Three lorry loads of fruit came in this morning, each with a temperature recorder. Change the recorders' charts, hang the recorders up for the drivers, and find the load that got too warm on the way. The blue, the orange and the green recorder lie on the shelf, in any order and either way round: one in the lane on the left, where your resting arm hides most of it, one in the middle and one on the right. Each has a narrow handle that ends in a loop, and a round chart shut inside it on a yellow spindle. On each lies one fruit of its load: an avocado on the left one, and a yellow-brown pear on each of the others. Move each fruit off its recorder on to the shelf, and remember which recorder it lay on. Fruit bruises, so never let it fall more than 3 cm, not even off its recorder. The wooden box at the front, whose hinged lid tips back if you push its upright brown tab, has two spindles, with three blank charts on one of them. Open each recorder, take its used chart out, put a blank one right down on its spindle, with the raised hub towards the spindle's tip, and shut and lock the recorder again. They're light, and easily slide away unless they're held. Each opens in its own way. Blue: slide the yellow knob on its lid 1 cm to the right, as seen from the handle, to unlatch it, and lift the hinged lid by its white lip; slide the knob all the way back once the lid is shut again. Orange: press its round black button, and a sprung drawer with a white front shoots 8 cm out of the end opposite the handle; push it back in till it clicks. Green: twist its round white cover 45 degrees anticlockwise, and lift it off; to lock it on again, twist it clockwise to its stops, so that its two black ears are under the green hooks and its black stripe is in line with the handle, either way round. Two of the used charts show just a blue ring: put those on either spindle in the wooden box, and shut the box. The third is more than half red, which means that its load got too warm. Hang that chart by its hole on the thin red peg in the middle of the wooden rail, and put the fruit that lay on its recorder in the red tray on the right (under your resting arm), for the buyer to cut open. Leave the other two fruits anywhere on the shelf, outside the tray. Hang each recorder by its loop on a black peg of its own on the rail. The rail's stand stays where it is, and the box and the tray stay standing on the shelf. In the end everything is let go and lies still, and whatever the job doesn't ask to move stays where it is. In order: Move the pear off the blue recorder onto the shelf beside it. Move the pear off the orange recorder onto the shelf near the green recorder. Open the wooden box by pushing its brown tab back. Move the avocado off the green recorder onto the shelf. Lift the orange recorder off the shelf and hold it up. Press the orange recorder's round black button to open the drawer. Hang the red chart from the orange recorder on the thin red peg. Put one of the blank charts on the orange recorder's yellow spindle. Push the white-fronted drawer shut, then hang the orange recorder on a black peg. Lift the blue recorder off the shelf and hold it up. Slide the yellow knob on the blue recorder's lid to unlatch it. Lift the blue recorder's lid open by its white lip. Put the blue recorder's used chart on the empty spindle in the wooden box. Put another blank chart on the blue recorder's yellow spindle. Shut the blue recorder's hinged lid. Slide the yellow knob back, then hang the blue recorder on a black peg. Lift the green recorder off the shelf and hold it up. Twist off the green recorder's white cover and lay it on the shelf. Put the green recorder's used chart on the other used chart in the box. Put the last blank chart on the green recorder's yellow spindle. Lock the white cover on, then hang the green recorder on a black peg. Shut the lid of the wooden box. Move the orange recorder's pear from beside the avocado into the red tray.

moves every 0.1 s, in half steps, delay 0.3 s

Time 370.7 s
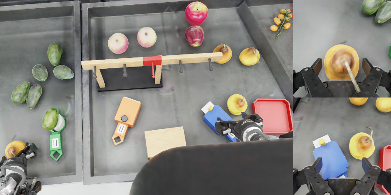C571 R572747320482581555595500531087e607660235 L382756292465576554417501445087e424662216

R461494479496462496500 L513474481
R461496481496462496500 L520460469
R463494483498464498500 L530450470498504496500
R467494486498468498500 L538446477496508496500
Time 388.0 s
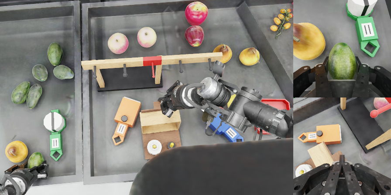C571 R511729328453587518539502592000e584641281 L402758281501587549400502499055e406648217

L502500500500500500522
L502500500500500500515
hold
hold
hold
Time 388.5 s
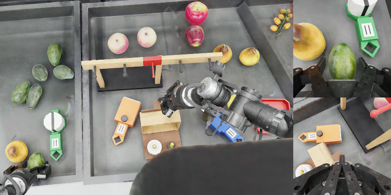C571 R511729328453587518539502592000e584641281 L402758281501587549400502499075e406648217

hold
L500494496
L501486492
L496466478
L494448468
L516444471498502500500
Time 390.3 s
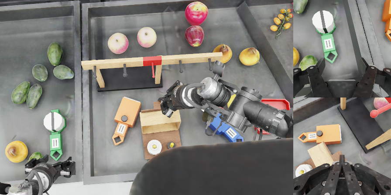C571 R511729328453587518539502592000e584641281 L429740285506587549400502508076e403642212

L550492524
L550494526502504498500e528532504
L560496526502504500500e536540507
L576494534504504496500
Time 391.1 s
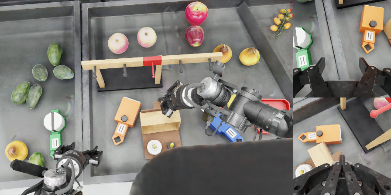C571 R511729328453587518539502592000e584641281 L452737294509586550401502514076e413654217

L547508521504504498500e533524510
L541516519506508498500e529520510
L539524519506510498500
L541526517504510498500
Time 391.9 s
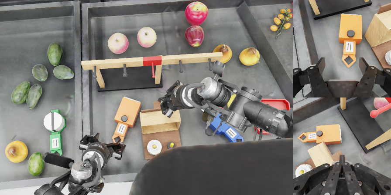C571 R511729328453587518539502592000e584641281 L470744302516582555403502526076e423662224

L512510507502504500500
L512512505502504500500
L510510507502504498500
L510512505502504498500
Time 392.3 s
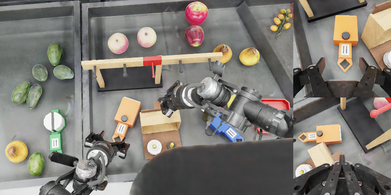C571 R511729328453587518539502592000e584641281 L473746304519581556404502529076e425663226

L508510507504504500500
L508508503
L504504502
hold
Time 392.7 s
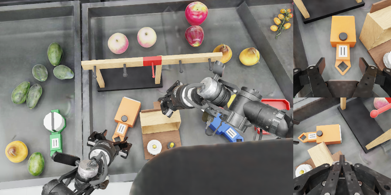C571 R511729328453587518539502592000e584641281 L475748305521580557405502532076e426664228

hold
hold
L501510508500502500495
L505518514500500500495
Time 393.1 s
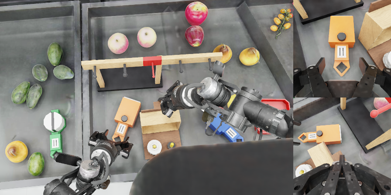C571 R511729328453587518539502592000e584641281 L475749305521580557405502532076e427664229

L506524523500500500490
L510526523500500500492
L506524523500500500495
L507516517
L503512512
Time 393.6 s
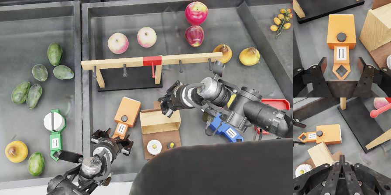C571 R511729328453587518539502592000e584641281 L476753308521580557405502532066e430665232

L503512510
L503512510
L503512510
L504508506
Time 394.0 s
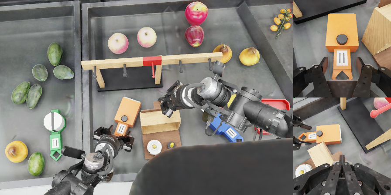C571 R511729328453587518539502592000e584641281 L477757311521580557405502532065e433666235

L504508506
L503510508e504498522
L502506506e501496518
L498500506
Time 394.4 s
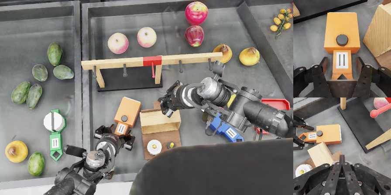C571 R511729328453587518539502592000e584641281 L478759312521580557405502532065e435667238

L496500502
L496500502
L496500502
hold
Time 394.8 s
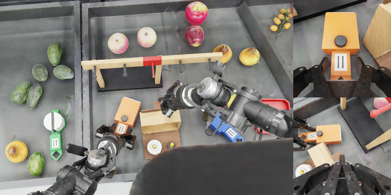C571 R511729328453587518539502592000e584641281 L478759313522580557406502533065e436666240

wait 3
L500500500500500500460
L500500500500500500460
L500500500500500500460
L500500500500500500462
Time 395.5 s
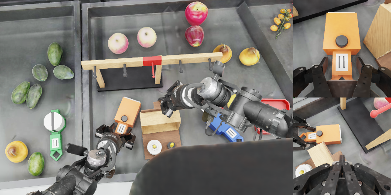C571 R511729328453587518539502592000e584641281 L478759313521580557405502533053e435666240

L500500500500500500462
L500500500500500500462
hold
hold
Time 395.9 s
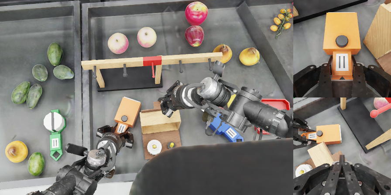C571 R511729328453587518539502592000e584641281 L478759313521580557405502533039e435666239

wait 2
L500488500
L500476500
R495486492502496502500 L500452504502504498490
R489472483502490504500 L497434508500506498490
R495478488502492502500 L495454508
R489458479506486506500 L493446518502516496490
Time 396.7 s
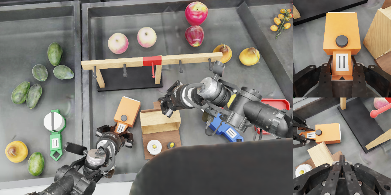C571 R510728327453586518538502592000e585640281 L478755313522580556406502534039e432665239

R481432463507476513500e545462509 L490426523498530494490
R477416458507472509500e539448517 L487414535500536494490
R476414464510474501500 L494418534500536496490
R470410470503476490500 L508426523498538498490
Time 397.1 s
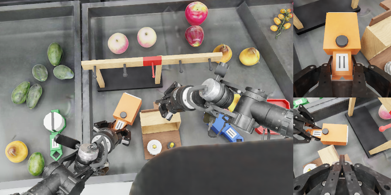C571 R506719321446583514527502596000e589636282 L477743315531580551411506545039e423660240

R472410478495480480500 L521430518500538498490
R471422492495486484500 L535436511502538500490
R474442496497490490500e456428527 L544440503504538502490
R488474499498494494500e471442518 L554446496508538503490
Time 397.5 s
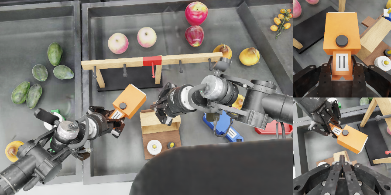C571 R503703313451587505511501599000e591625287 L479729318545580538426509567039e414651249

R493486510504496496500 L550454496508534505490e501464548
R498496504 L534470496506522502490e501470538
L526472502508524503490
Re492474503 L526476496506526502490
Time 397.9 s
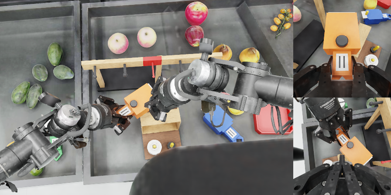C571 R500695313455589501507502600000e585615291 L488720316552581527446506584039e412645257

Re490466505 L528476498504524500490
R499494508 L524480500504524500490
L518484499504524500490
L516484501502522498490
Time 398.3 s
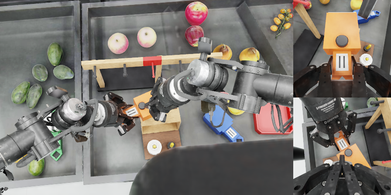C571 R500695312455589501506502600000e584613291 L493716316554581521460502592039e413640263

Re488466503 L512488501502516498490e506476525
Re484460505 L512488501502522498490e512470531
R499494508 L510486501500532498490
L507486509502522498490
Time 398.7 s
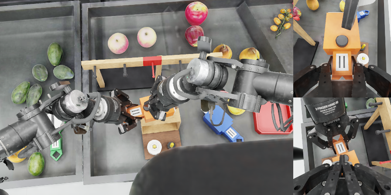C571 R500696312455589500507503600000e583610292 L496713315557581514474502597039e415636268

L508490507502514498490
Re486472501 L508494499500514498490
Re486474501 L506496500500508498490e511478519
R500496506 L506496500e505480514
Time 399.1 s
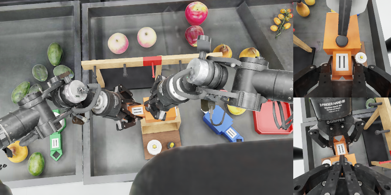C571 R500695313455589501506502600000e581607292 L497712315560580504490502600039e417632273

L502496504
L502496502
hold
hold
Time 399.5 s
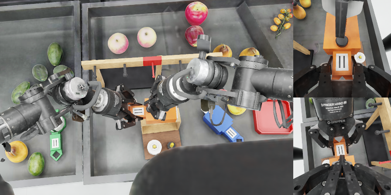C571 R500695313455589502506501600000e580604292 L497711315560580502494502600039e418630275

hold
hold
hold
hold
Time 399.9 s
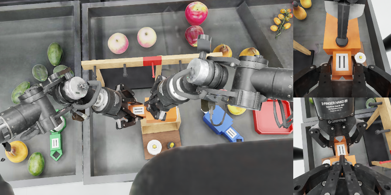C571 R500695313455589501506502600000e580604292 L497711315560580502494502600039e418630275

hold
R500510500
R500518500
R502530498
R502534498500498500500
R502530498
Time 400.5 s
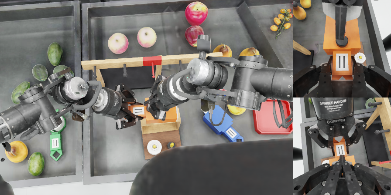C571 R500697313455589502506501600000e579605292 L497711315561580502494502600039e418630275

R500524496
R500518494
R500516494e492500501
R502510496e492496501
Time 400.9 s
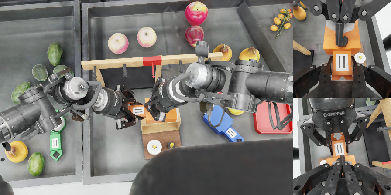C571 R500702314455589502506501600000e578608292 L497711315561580502494502600039e418630275

hold
R500492500
R500486498
R508470499
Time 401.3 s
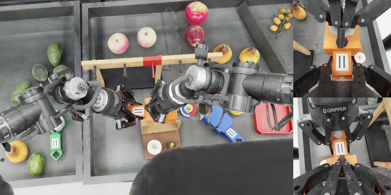C571 R500704313455589501506501600000e577608292 L497711315560580502494502600039e418630275

R514458501
R540470505500502502500
R564490505
R564502505
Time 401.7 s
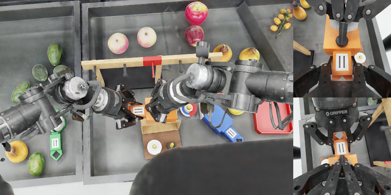C571 R501699313455589501505501600000e580605292 L497711315561580502494502600039e418630275

R562504502500504502500
R568508501
R578512504500504502500
R570514501500506502500
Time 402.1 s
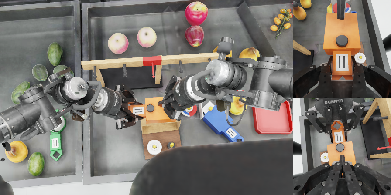C571 R512697313453589502506501600000e589602290 L497711315561580502494502600039e418630275

R560518498498506502500
R548516499
R538514499498504502500
R532510500
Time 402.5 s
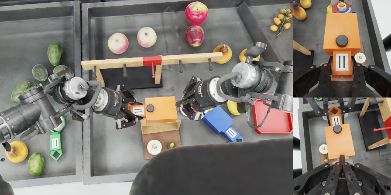C571 R526700314452588504509500600000e598601288 L497711315561580502494502600039e418630275

R522508498
R516508497
R516510497500502502500
R518510497
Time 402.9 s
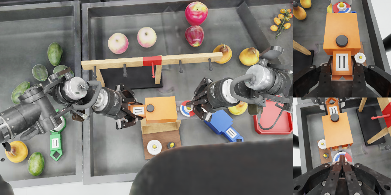C571 R531702315452587504510501599000e602602286 L497711315561580502494502600039e418630275

R516510497
R514510497
R516510497498500502500
R510506497
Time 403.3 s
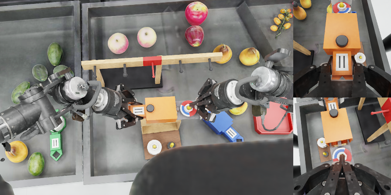C571 R534703315451587505511500599000e604603285 L497711315561580502494502600039e418630275

R506504498
R502502498
R502502496
R502502496
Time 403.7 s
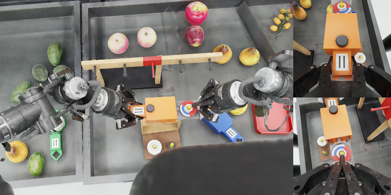C571 R536704315450587505511501599000e605603285 L497711315561580502494502600039e418630275

R502502496
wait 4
R500500500500500500540
R500500500500500500540
R500500500500500500540
R500500500500500500536
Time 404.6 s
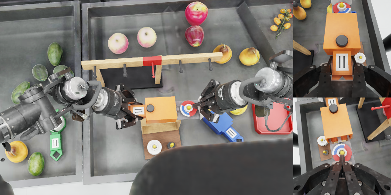C571 R536704314450587504511501599011e605603284 L497711315561580502494502600039e418630275

R500500500500500500523
R500500500500500500511
hold
hold
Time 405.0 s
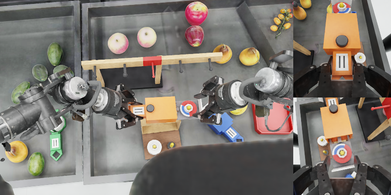C571 R536704314450587504511501599065e605603284 L497711315561580502494502600039e418630275

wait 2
R498500500
hold
R492512499
R486522499500502504500
R486518499
R490516499
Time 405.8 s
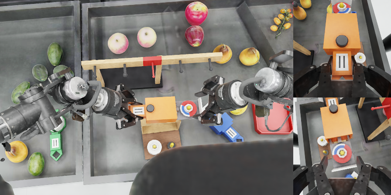C571 R536705314450587504511501599066e605604285 L497711315561580502494502600039e418630275

R490514503
R488514501
R488512501
R490510501
